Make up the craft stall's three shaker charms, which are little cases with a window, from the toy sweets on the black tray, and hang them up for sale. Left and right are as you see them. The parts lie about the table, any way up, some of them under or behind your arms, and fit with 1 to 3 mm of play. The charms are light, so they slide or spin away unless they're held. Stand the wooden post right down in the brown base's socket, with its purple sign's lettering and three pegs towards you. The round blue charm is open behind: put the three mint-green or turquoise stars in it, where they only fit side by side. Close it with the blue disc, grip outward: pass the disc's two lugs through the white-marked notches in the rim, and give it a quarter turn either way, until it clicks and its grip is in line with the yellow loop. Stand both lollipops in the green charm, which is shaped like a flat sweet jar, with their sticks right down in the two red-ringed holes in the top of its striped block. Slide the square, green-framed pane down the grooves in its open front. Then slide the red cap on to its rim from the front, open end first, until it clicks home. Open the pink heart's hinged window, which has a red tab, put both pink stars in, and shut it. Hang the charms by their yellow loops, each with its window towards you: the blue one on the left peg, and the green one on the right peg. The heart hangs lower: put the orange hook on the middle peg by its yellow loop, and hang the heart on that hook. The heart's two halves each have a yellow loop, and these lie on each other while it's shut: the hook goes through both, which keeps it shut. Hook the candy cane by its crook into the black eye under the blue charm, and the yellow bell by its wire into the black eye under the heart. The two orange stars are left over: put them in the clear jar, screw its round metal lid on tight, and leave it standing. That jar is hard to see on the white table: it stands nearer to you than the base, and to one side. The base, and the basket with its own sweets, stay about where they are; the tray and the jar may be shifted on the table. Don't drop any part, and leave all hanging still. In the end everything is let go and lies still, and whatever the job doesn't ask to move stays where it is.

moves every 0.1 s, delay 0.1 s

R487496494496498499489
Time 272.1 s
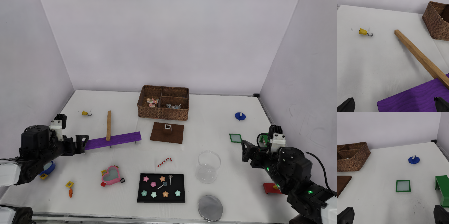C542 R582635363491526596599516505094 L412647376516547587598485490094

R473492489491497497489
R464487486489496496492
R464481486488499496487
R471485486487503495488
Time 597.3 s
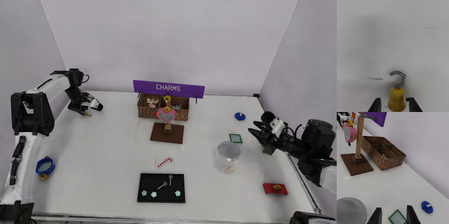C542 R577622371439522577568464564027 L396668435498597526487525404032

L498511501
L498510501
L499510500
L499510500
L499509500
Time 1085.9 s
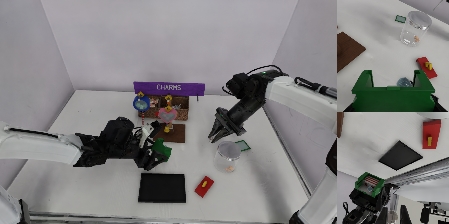C542 R540623356440578482550519416013 L501640354579550535549482414074

R508477497491517501500 L558470501514510479500
R508475498491517501500 L558469500515511479500
R508474498491517501500 L556471499515511479500
R508475498491517501500 L554473498514511480500
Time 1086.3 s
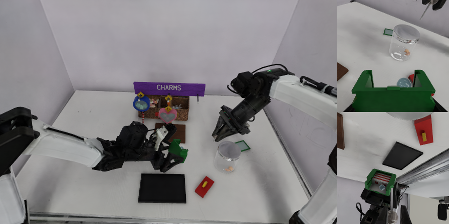C542 R543622357440578484538511408013 L514640355586539532540483410074

R508476497491517501500 L554474496514512480500
R508477496491517502500 L553474495514512481500
R507476496492516502500 L550473495514511481500
R505478496494512502500 L536474494512509484500
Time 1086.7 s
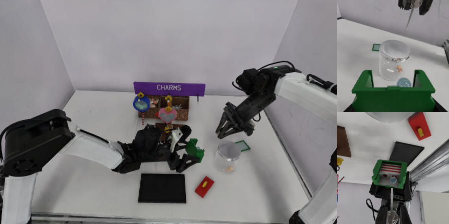C542 R546619359439578488521501402013 L531640356594525525529487405074

R502480495496508503500 L530475493511508485500
R500483494498504503500 L526476494510507487500
R499484494499502503500 L527477495510506487500
R499484494500502503500 L523481494509506489500
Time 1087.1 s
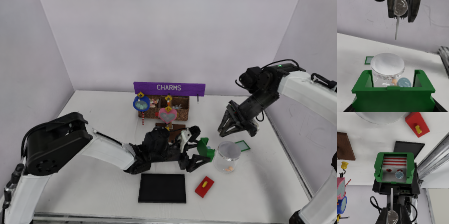C542 R546618359439578488515497401013 L538638356596517522524490403074

R499484494500501503500 L519483493508506490500
R499486495501501503500 L516483493507505491500
R499490496 L515483494507504491500
R500496498 L515483493506504491500
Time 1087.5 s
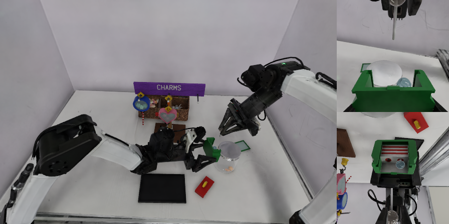C542 R546614358437577490514498401013 L543637356597512519520493402074

L515484493506504491500
R500502501 L513485494506504491500
R500502501 L510485494506504492500
R500503501 L507484494505503493500
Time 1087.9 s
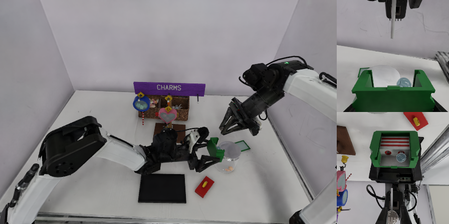C542 R546613357436576490514498401013 L546638355598510517518494402074

R500502501 L505484494505503493500
R500502501 L505483495505502493500
R500502501 L505483495505502494500
R500502501 L505484495505502494500
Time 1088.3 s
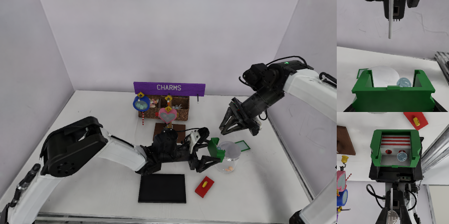C542 R546613357436576490514498401013 L547637355598509517517494402074

R500502501 L504486495504502494500
R500502501 L502490496503501496500
R500502501 L501496498
R500502501
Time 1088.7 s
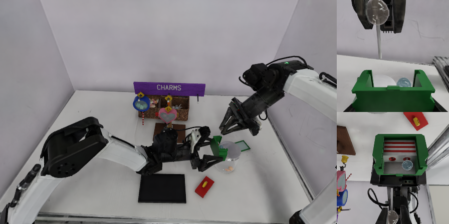C542 R546613357436576490514498401013 L548633354599503515515497401074

R500502501 L500502501
R500502501 L499503501
R500502501 L500503501
R500502501 L500502501
L499502501
L499502501
L499502501
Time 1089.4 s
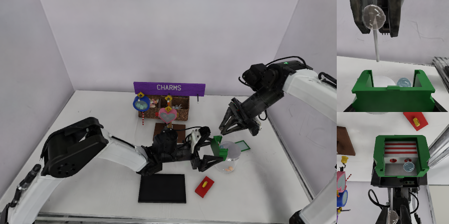C542 R546614357436577489514498401013 L548633354599503515515498401074

L500502501
hold
R499506499 L500502501
R498511498500499500500
R498512497
R499513496
R499511497
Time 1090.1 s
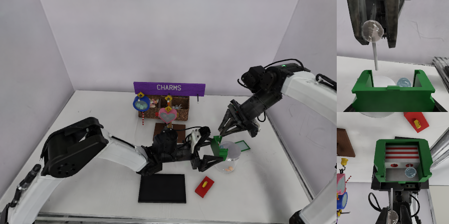C542 R546616358437577489514498401013 L548633354599503515515498401074

R499512497
R499507496
R499507496501498500500
R499507496
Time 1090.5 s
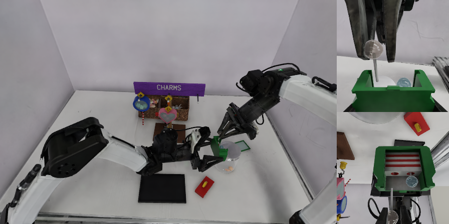C542 R546619358437577489514497401013 L548633354599503515515497401074

R499509495
R499509495
R500506496
R500502496
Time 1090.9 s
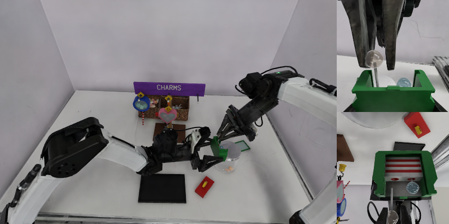C542 R546622358437577489514497401013 L548634354599503515515497401074

R500501496
R499501495
R500501494
R500501494
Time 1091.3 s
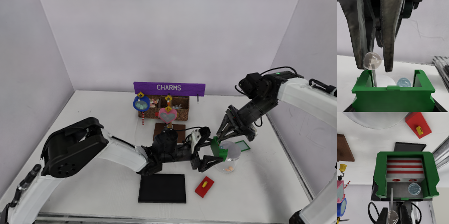C542 R546622358437577489514498401013 L548634354599503515515497401074

R500500495
R500497497
R500496498
R500497498
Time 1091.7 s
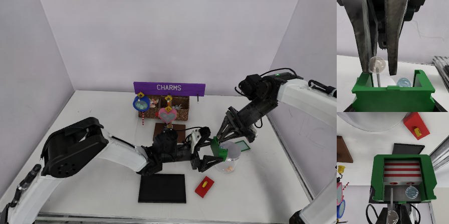C542 R546623357437577488515497401013 L548634354599503515515497401074

R500499499
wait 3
R499502499
R499504499499499499500
R500504499
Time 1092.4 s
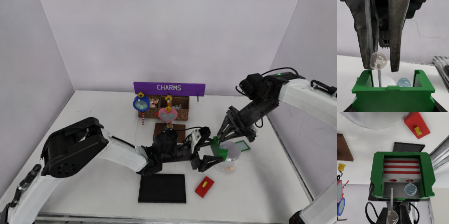C542 R546622357437577489515498401013 L548634354599503515515497401074

R500505500
R501506501
R501507501
R500506502
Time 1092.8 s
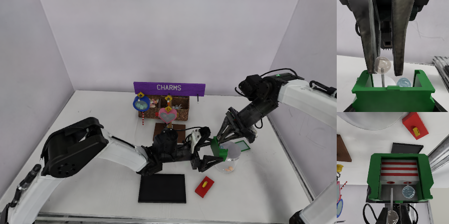C542 R546623356437577488516498401013 L548634354599503515515497401074

R500506503
R500507503
R500507503
R500509502
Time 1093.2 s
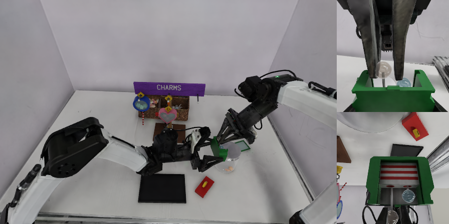C542 R546624356437577488516497401013 L548634354599503515515497401074

R500510503
R500508502
R500506502 L499496500
R500503502 L499494500
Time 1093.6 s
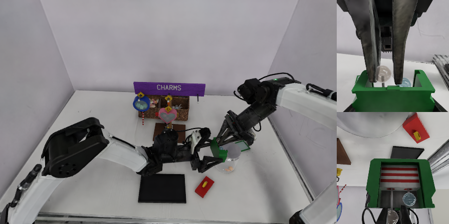C542 R546626356437577488516498401013 L548635354599505515515497401074

R500503501 L499494500
R500502501 L499494500
R500502501 L499494500
R500502501 L499495500
R500502501 L499495500
L500495500
L500496500
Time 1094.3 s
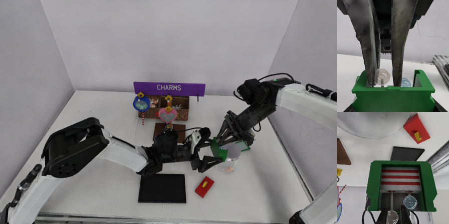C542 R546627356437577488516498401013 L548634354599504515515497401074

L499497500
L499497500
L500498500
L500498500
L499498500
L499498500
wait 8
R500500500499500500507
R500500500499500500507
R500500500499500500505
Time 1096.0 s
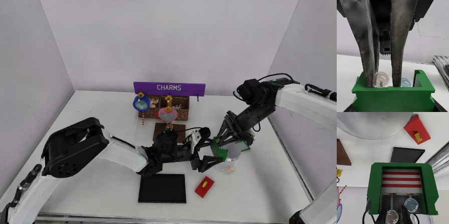C542 R546627357437577488516498401019 L548634354599504516516497401074

L500498499
R500498500 L500498499
R500498500 L500498499
L500498499
R500498500 L500498499
R500498500 L500498499
R500498500 L500497499
R500498500 L500498499
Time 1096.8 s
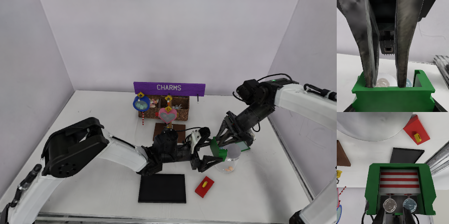C542 R546628357438577487516497401019 L548635354599504516516497401074

L500498499
L500498499
hold
hold
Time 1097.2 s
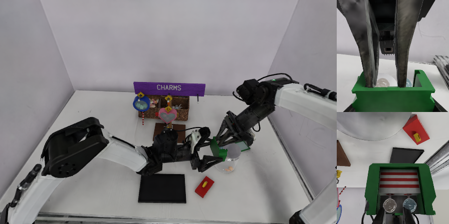C542 R546627357438577487516497401019 L548634354599504516516497401074

hold
R501489501
R502479502
R503471502
R502468501 L501505500
R502478501 L501512500498501503500
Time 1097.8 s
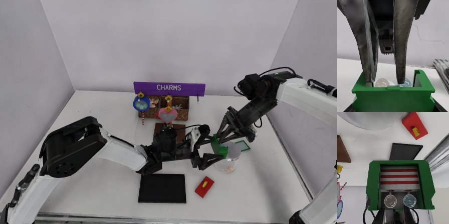C542 R546620357437577488517498401019 L548630354599500516516498401074

R503489499 L501515500498501503500
R503499497 L501514500498500503500
R503500499 L501514501498500503500
R502499500 L501514501498500503500
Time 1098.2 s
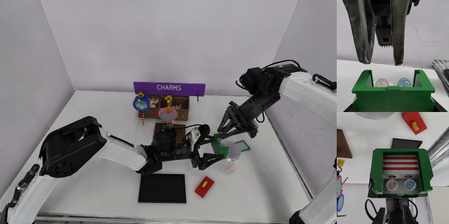C542 R546617357438577487517497401019 L548630354599500515515498401074

R502499501 L501513501498500503500
R501499501 L501513501498500503500
L501513501498500503500
L501511501
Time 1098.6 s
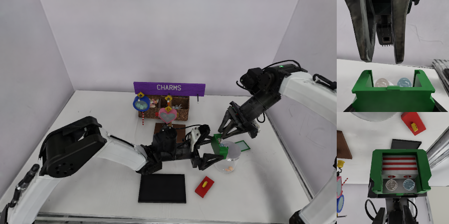C542 R546617357438577487517496401019 L548631354599501515515498401074

L501509501
L500505501
hold
L500497500
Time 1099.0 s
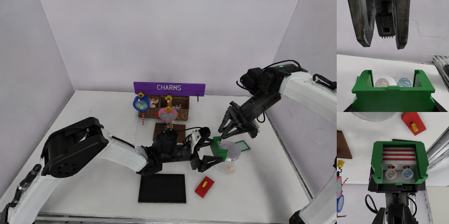C542 R546617357438577487517496401019 L548634354599504515515497401074

L500497500
L500497500
L500497501
L500496501
L500497500
L500497500
L500497500
L500497500
R512499492507497501506 L500497500
R525498484514494501506 L500497500
R525499482514494501500 L500497500
R526500483518491500506 L500497500
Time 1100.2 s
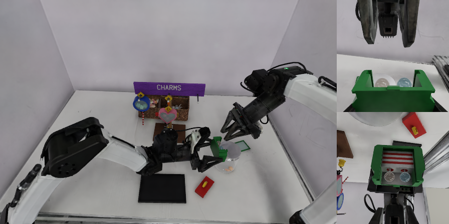C542 R552617354436577492518505402024 L548634354599504515515497401074

R524505488520488499506 L500497500
R526515491521486498510 L500497500
R528516493524486497507 L500497500
R527516495526485496510 L500497500
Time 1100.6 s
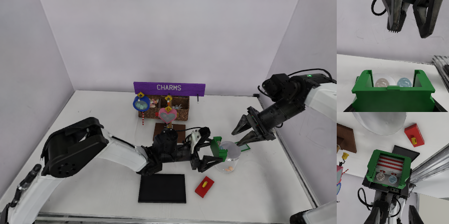C542 R559617351435576500527523407036 L548634354599504515515497401074

R526515497527485495506 L500498500
R526516500527485493510 L500498500
R525519501527485492506 L500498500
R524520502527485491510
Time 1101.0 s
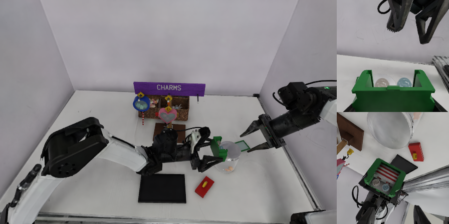C542 R566620350436576512538544419048 L548634354599503515515497401074

R524520503527485490506
R524519505527485489510
R524520506527485488506
R523521507527485487510
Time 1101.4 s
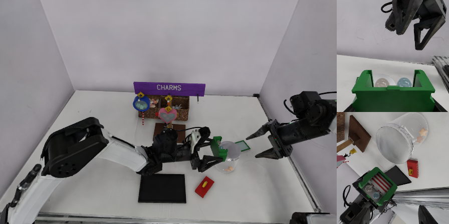C542 R572624350438575521548558434057 L548634354599503515515497401074

R522521508527485486506
R521521509527485485510
R521521511527486485506
R521522512526487484510
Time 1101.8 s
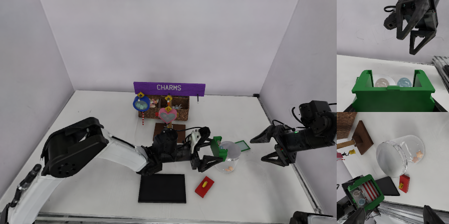C542 R579630351441574533561567458071 L548634354599503515515497401074

R521522513526487483507
R521521515526487482505
R521521516526487481500
R520521517526488480500
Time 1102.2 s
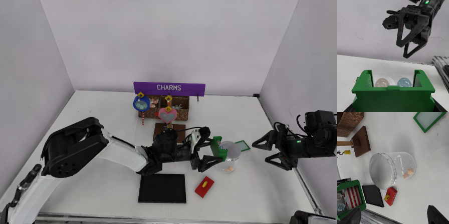C542 R584636353446572543572566480077 L548634354599503515515497401074

R519521518526488480500
R519521519525489479500
R519521521525490478500
R519521523525490477500
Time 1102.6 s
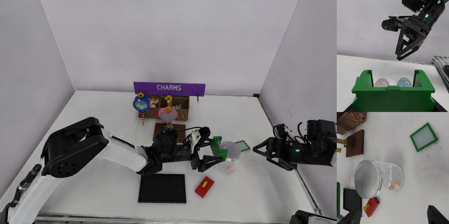C542 R588642356451569553582557502077 L548634354599503515515497401074

R519521524525491477500
R518520526525491476500
R516522527524492476500
R515522530523492475500
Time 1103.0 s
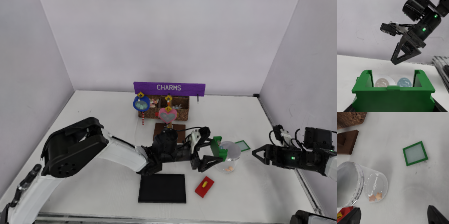C542 R591650361457566562589540520077 L548634354599503515515497401074

R514520531523493475500
R511512527519495479500
R507507525517497482500
R505504523515498485500
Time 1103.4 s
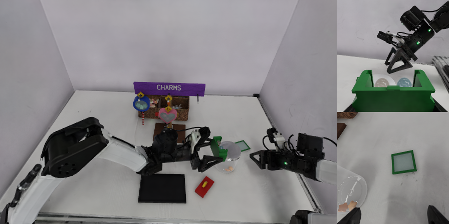C542 R593656367463563568593521530077 L548634354599503515515497401074

R503506521513499487500
R503508517510500489500
R503505515509500490500
R503503514508500491500
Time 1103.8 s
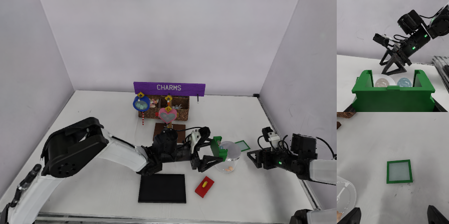C542 R593659371466561571593513534077 L548634354599503515515497401074

R503504512507500492500
R502506510507501493500
R502505509506501493500
R502503507505501494500
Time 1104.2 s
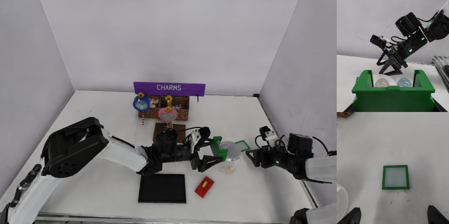C542 R593661374468559574593506535077 L548634354599503515515497401074

R502500505505501495500
R502500504504501496500
R502501502503501497500
R501503501502501497500
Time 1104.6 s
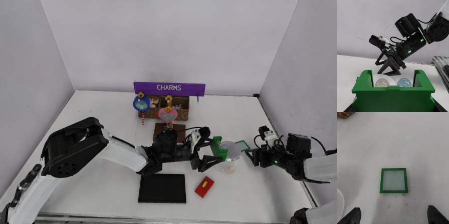C542 R593660375469558575593504536077 L548634354599503515515497401074

R501502500502501497500
R501502500501501497500
hold
hold
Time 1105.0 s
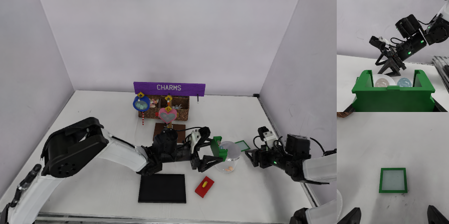C542 R593661375471558576594501535077 L548634354599503515515497401074

hold
hold
hold
hold
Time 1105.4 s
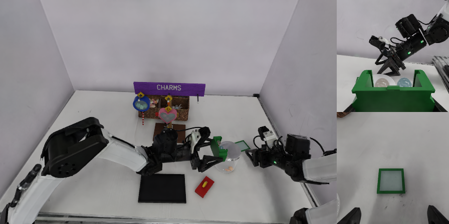C542 R594660376472558577594500535077 L548634354599503515515497401074

R495506506
R491512513
R491514516
R495509519
R499498524506503501500
